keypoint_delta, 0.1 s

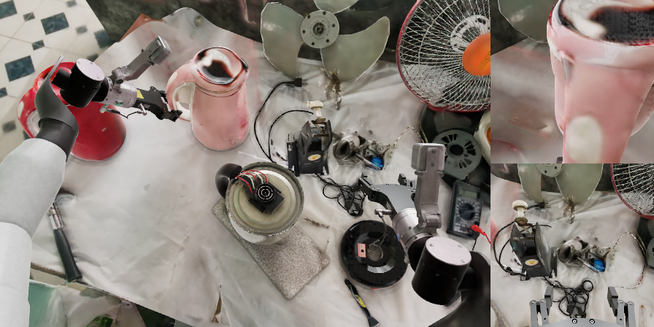R 283 691 287, 2 59 81, 100 2 -4, 71. L -186 788 529, 56 77 31, 48 0 -88, 36. Camera 901, 0 91 42, 100 0 0

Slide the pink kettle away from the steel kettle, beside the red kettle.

L501500500483500531517500468
